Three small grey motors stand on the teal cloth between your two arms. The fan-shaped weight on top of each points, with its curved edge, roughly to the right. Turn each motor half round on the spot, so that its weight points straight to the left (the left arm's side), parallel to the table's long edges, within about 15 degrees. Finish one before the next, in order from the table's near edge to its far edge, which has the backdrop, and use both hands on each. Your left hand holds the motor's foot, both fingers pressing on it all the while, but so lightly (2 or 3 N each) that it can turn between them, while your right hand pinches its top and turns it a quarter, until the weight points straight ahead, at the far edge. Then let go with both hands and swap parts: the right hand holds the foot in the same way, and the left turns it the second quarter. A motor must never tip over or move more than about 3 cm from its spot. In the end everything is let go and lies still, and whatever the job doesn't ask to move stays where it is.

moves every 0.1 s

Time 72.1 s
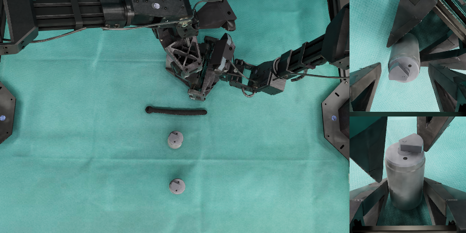C577 R503694330407524528529500596034 L507685329501600501545501411050

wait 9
L500498501
L501498501
hold
L501498501500500499494
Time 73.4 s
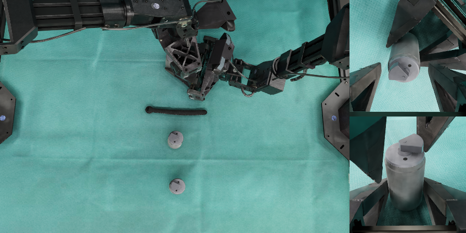C577 R503694330407524528529500596034 L506685329501600501545501411050

L501498501500500499494
L500499501500500500487
L500500500500500500487
L500500500500500500487
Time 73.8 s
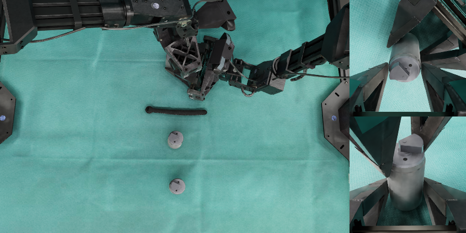C577 R503694330407524528529500596034 L506685330501600502545501411034

L500500500499500500487
L500500500499500500494
L500500500500500500494
L500500500499494500494
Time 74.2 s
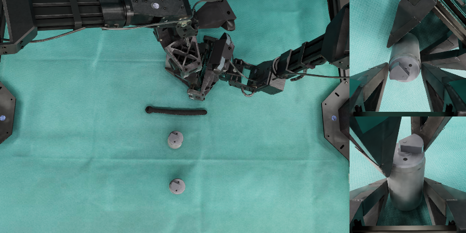C577 R503694330407524528529500596034 L506685330501600502546501411034

L500500500499489500504
L500501500499478500500
L500501499499470500500
L500501499499465500500
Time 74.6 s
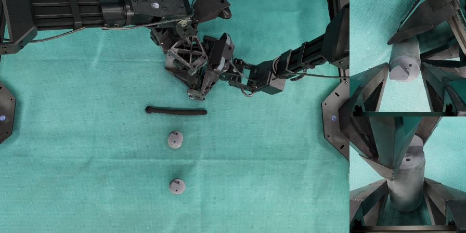C577 R503694330407524528529500596034 L506685329501600502570500429034

L500501499499463500500
L500502498499462500500
L500502497499462500500
L501502497499462500500
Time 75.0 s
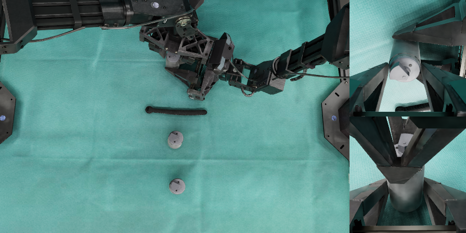C577 R503694330407524528529500596034 L506684329501600502596500471034

L501502497498462500500
L501502497498462500500
L501502498499462500500
L501502497499465500500
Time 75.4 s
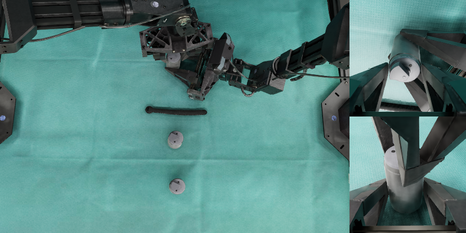C577 R503694330407524528529500596033 L506684328501600502598498521034

L501502497499467500500
L501502497499476500500
L500502497499484501500
L500502498499492501500
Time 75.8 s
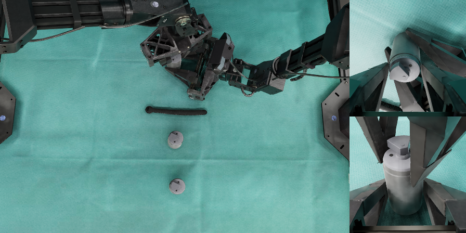C577 R503694330407524528529500596033 L507684328501600502588498548034

L500502497499497501500
L500502497
L501502498
L500502499
L500502498
L501502498
L501502498
L501502498
L500502498
L500502498
L500502498
L500502498
L500502498
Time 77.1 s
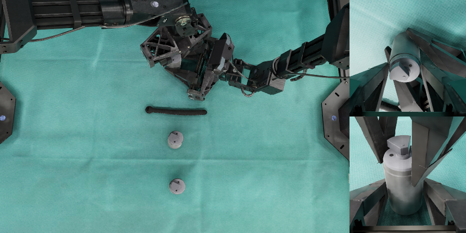C577 R503694330407524528529500596033 L507684328501600502587498550034

R501499500500501501514 L501502499500500500514
R501500500500501500512 L500502499500500500511
R501500499500500500506 L500502500500500500506
L500502500
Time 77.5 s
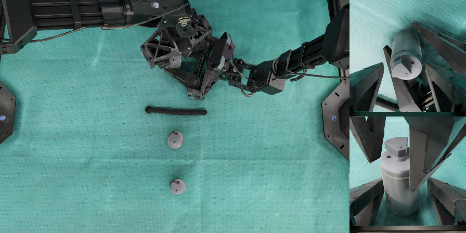C577 R503694330407523529530500595045 L507684327501600501587499550045

R500501498
R500500498 L500502501
R506497496500499500521 L500495501501500499521
R513495494500499499521 L499488501501500498521
R523485491500499499512 L496474500502500496511
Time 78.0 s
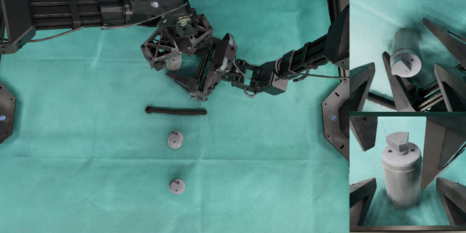C577 R506693329407525529530500596065 L507682327502600501587497550064

R529478490 L492465500502500494500
R531472489 L484463497502500494500
R531469490501500502500 L478465496502500495500
R529469490501500503500 L473471494502501497500
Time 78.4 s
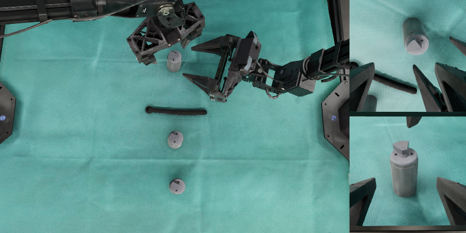C577 R516684326407524529530500596065 L502670325509600503586491550065

R528469490501500503500 L470476493
R522476492501500503500 L474484494
R516482493 L479490495
R509492495 L487497498
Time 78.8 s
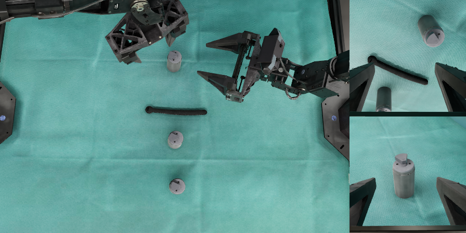C577 R522675324407520530530500595065 L495663323510599504586489549065

R504498496 L493501500
R503502496 L497503501
R502502496 L498503502
R502501496 L498502501
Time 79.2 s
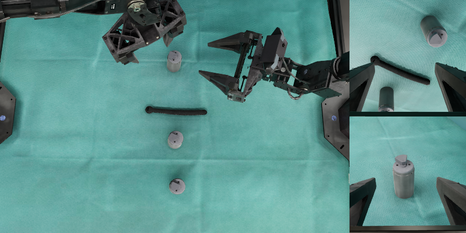C577 R523674324407520530531500595065 L493663323510599504586489549065

R501502496 L498502501
R501502497 L498503501
R501502496 L499503501
R501503497 L500502501
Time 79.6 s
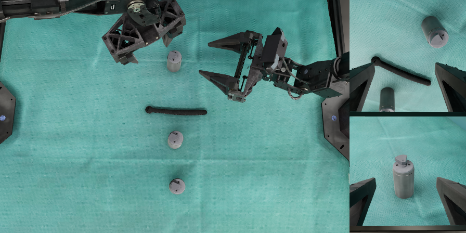C577 R523674324407520530531500595065 L493663323510599504586490549065

R501503496
R501502496
R501502496
R501502496
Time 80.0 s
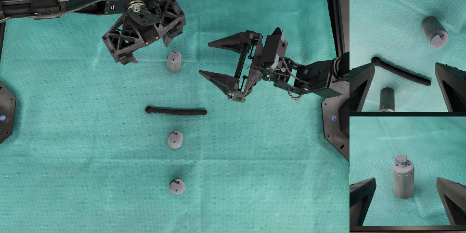C577 R523674324407520530531500595065 L493663323510599504586490549065

R501503497
R501503496
R501502496
R501503496
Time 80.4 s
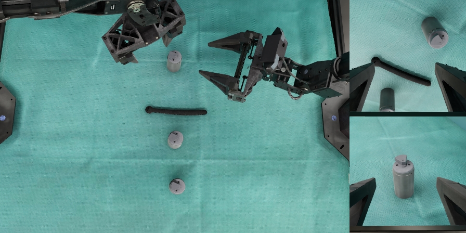C577 R523674324407520530531500595065 L493663323510599504586490549065

R501503496
R501502496
R501503496
R501502496
R501502496
R501502496
R501503496
R501503496
done
